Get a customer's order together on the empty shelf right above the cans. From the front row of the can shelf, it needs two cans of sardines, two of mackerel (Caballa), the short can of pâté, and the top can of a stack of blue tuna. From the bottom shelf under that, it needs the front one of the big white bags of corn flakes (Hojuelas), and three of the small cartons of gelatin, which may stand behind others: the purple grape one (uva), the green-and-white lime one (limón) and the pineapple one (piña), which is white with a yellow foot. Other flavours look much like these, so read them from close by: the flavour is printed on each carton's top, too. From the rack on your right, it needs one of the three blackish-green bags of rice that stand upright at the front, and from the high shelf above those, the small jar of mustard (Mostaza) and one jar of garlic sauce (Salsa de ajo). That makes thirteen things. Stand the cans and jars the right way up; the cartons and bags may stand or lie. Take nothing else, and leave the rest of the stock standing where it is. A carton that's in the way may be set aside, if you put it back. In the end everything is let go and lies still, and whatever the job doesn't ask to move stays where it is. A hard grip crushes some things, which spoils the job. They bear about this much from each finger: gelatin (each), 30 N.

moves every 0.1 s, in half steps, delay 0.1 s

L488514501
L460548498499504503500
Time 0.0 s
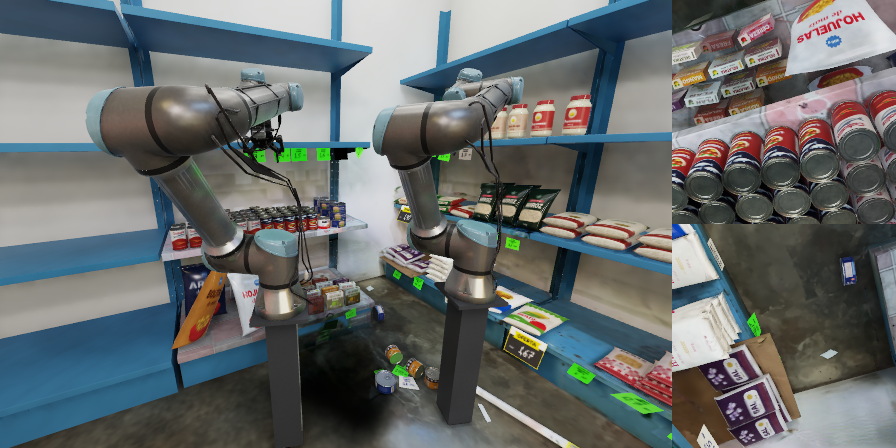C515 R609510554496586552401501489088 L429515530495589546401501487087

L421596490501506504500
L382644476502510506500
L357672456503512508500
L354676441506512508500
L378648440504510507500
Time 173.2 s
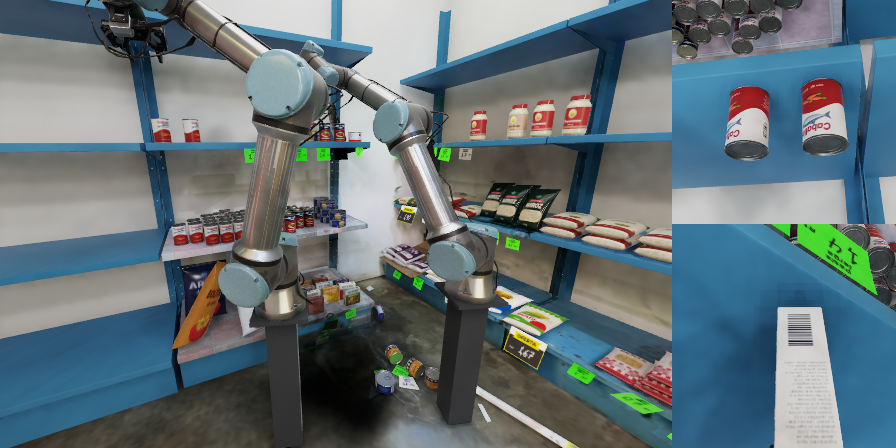C515 R433473568445578530451499413018 L361437479475553581404500471066

R481526522499514496500
R483526518499512496500
R486526514499508498500
R488526511
R490520507500504500519
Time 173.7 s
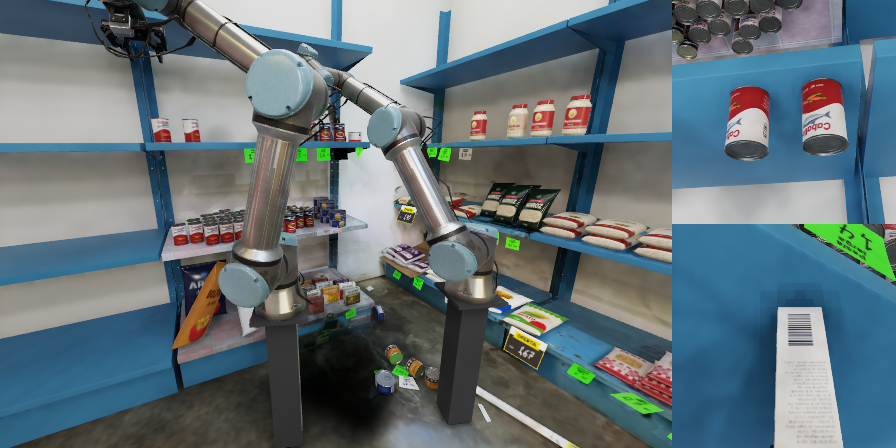C515 R431476572448579534445500417018 L361437479475553581404500471066

R491516504500502500519
R494510502500500500519
R496506501500500500519
R497504499500500500509
R497504499
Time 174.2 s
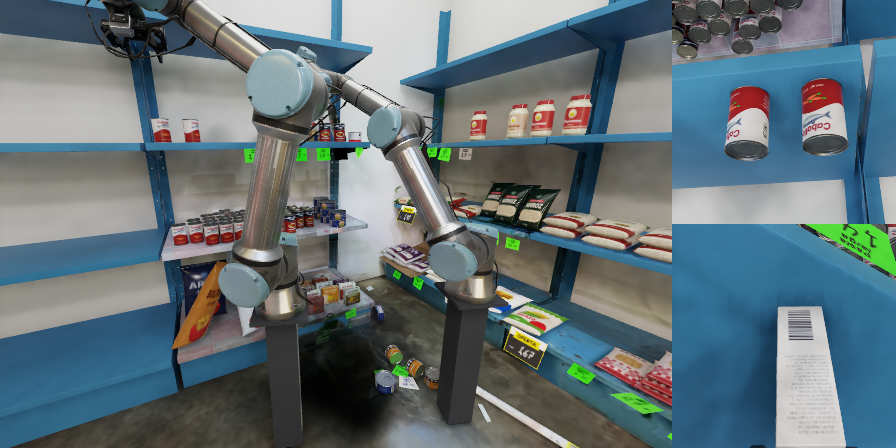C515 R430478572449579534444500417037 L361437479475553581404500471066

R497502499
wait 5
R512482492503500501500
R522466485504498502500
R536446475512496507500
R550428466521494513500
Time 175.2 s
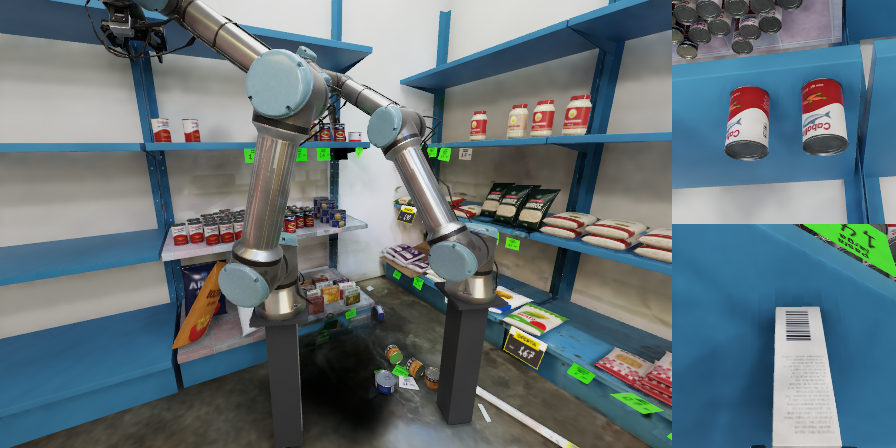C515 R431477572448578535444500417036 L361437479475553581404500471066

R558422461529492519500
R563420458536488524500
R563424458541486528500
R561430459543484529500
R553444464540486526506
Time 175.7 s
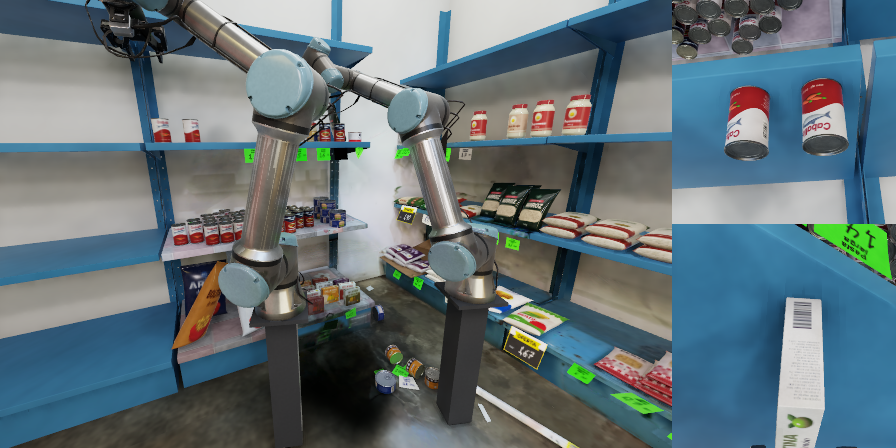C515 R439465566438565544449509415036 L361437479475553581404500471066

R544454468536486524506
R532470479524490518506
R522480485515494512506
R513488491509496506500
R508494494
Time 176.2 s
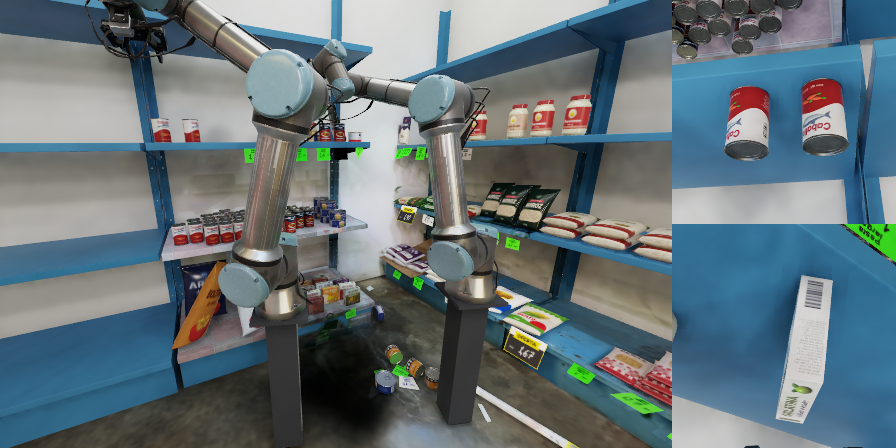C515 R444460562430552548452516414042 L361437479475553581404500471066

R506496498
R504498499
hold
hold
hold
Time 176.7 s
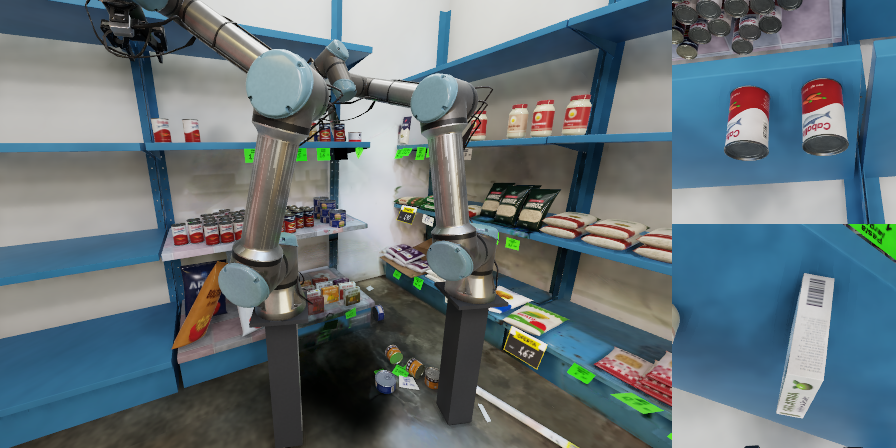C515 R445459562429551549453517413042 L361437479475553581404500471066

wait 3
R460558455497486492500
R387682342489454473500
R388680344490454475500
R404656365490460478500
R386724288489440469500
R413678327490452475500
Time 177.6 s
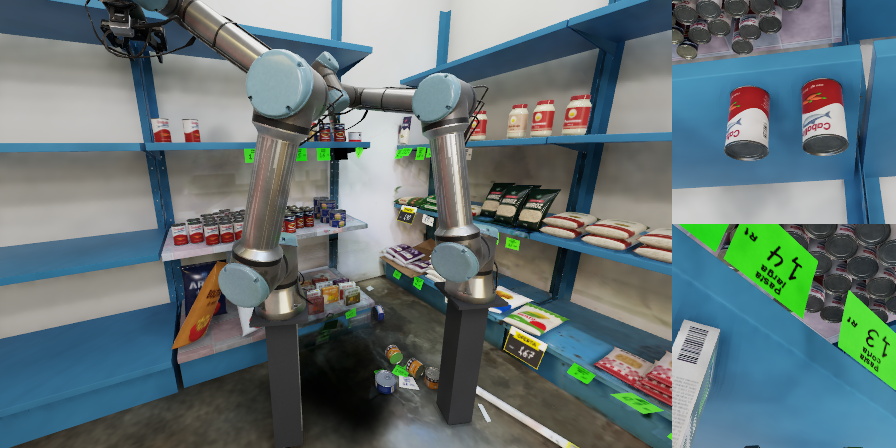C515 R433477546427559535469517406042 L361437479475553581404500471066

R432644360492462481500
R442646349492460481500
R461604391494472487500
R472578420496480491500
R484548451498488494500
